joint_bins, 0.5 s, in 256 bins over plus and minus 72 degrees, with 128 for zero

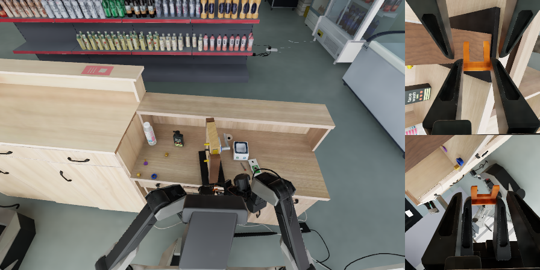R joints 29 130 -37 -62 23 95, 351 -61 118, 44 73 -53, -63 -17 -76, 41. L joints -53 139 -53 -59 23 58, 345 -41 118, 75 -43 -51, -62 -16 -77, 24. Camera -59 5 1013, 65 1 -76, 1 -100 0

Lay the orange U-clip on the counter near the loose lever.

129 129 126 128 125 129 52 128 128 128 128 128 128 0
